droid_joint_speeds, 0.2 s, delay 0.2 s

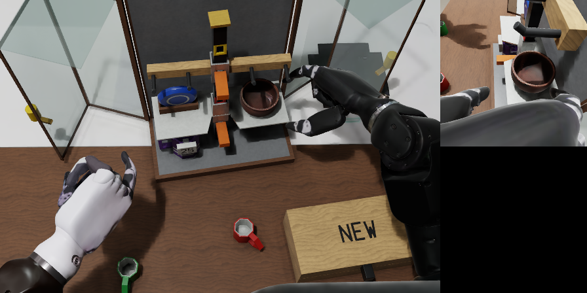R joints -46 -14 7 8 -40 19 50, 543 -50 147, 1 84 -55, 99 6 10, 68, tips -27 78 166, -27 164 170, -36 102 114, -47 103 106, -63 105 95. L joints -25 61 -46 -38 106 4 -21, 420 234 174, 85 35 -39, 40 -92 5, 69, tips 14 93 156, 12 178 152, 27 113 100, 43 111 100, 65 111 101. Camera 97 54 858, 46 0 -89, 1 -100 0

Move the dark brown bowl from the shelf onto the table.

[-0.02, 0.25, -0.43, 0.19, -0.35, -0.32, 0.14, 0.17, 0.000, 0.000, 0.000, 0.000, 0.000, 0.000, 0.000, 0.000, 0.000, 0.000, 0.000, 0.000, 0.000, 0.000, 0.000, 0.00, 0.00, 0.00, 0.00, 0.00, 0.00, 0.00, 0.14, 0.000, 0.000, 0.000, 0.000, 0.000, 0.000, 0.000, 0.000, 0.000, 0.000, 0.000, 0.000, 0.000, 0.000, 0.000]
